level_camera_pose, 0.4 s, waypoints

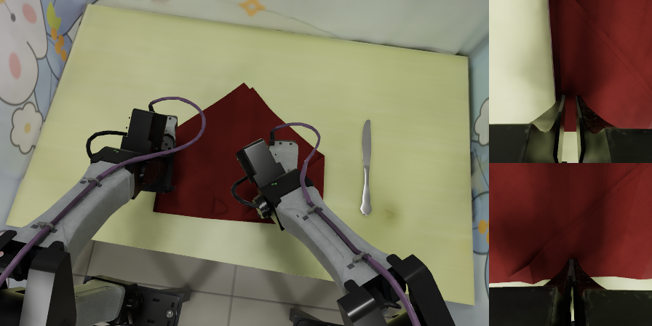R 70 784 151, 11 95 28, 99 -8 -9, 0. L -180 784 209, 4 95 31, 99 -1 -12, 11. Camera 802, 0 95 31, 100 0 0
R518696288511595528599492491000 L455696302504595531599499488011

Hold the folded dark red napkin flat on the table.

R516697288511596527599491491000 L455696303505595532599499488011
